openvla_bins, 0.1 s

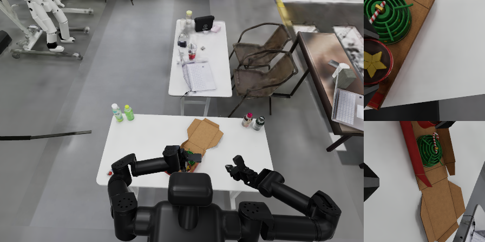R 281 288 1273, -44 -9 89, 79 -51 34, 0. L 27 298 1327, 25 55 80, -11 83 -54, 62. Camera 1376, 1 -55 -84

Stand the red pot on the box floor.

128 128 128 128 128 128 0 127 130 129 128 128 128 120
